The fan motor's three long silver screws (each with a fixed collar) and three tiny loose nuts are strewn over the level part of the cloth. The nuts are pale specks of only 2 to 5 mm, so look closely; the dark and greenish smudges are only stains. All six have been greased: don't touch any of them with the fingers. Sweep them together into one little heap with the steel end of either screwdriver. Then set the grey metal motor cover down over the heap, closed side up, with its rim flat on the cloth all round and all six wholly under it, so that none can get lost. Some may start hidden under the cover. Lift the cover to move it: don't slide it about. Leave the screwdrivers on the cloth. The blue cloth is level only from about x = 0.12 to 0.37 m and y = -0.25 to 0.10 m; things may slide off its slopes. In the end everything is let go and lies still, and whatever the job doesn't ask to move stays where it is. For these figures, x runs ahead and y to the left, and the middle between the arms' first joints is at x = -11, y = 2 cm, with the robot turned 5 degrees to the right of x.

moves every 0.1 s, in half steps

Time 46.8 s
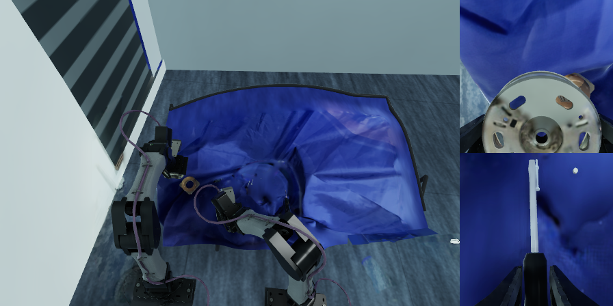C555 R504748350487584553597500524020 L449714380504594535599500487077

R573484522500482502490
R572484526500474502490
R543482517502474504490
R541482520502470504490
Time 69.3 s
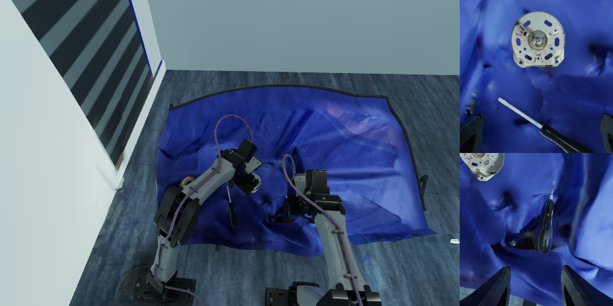C555 R563708340493591542599501513038 L518721369523595523567501426088

L494476500
L498478500
L502486500
L504494500
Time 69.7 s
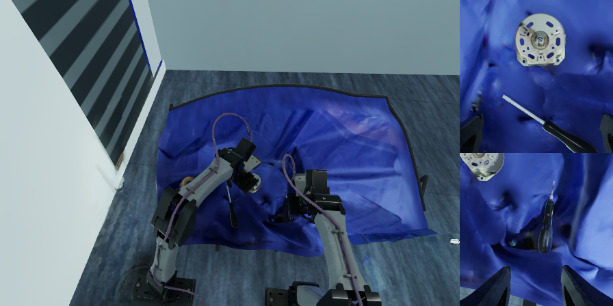C555 R563708340493591542599501513038 L518718369524594524567502426088

L504500500
hold
hold
hold
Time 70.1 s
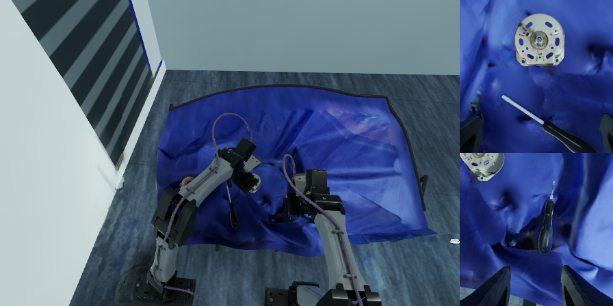C555 R563708340493591542599501513038 L518718369524594524567502426088

hold
hold
hold
hold
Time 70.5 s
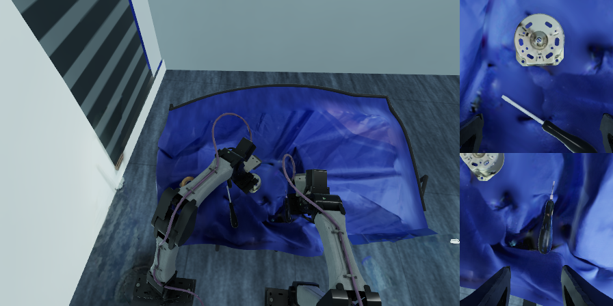C555 R563708340493591542599501513038 L518718369524594524567501425088

hold
hold
hold
hold
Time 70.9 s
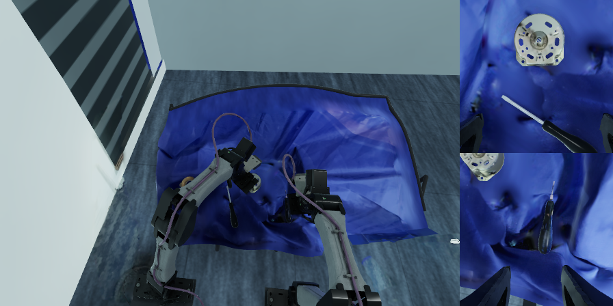C555 R563708340493591542599501513038 L518718369524594524567501425088

done
